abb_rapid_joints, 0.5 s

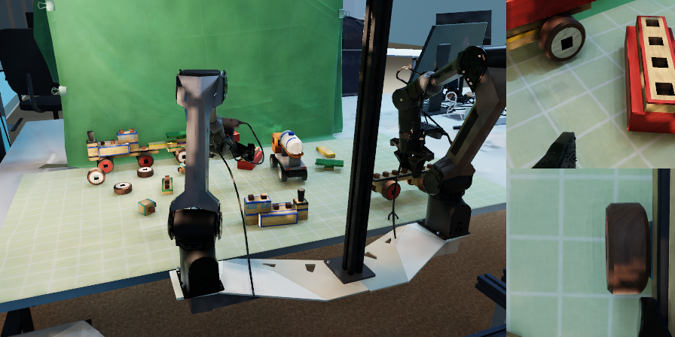R joints 0 69 -34 -14 57 93, 174 -349 77, 3 -23 -97, -100 -8 -1, 31. L joints -21 113 -59 21 -27 -13, 478 78 82, 77 -48 -42, -54 -84 -3, 96. Camera -689 424 499, 88 -31 -36, -33 -94 0
T_ROB_R: MoveAbsJ [-0.5,69.1,-33.7,-14.5,56.7,92.7], vmax, fine, tool0;
T_ROB_R: g_MoveTo 31.1;
T_ROB_L: MoveAbsJ [-20.9,113.4,-58.9,21.3,-27.0,-13.0], vmax, fine, tool0;
T_ROB_L: g_MoveTo 96.0;

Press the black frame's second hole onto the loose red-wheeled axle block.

T_ROB_R: MoveAbsJ [-0.5,72.1,-30.9,-16.1,51.5,94.8], vmax, fine, tool0;
T_ROB_R: g_MoveTo 19.4;
T_ROB_L: g_MoveTo 96.7;
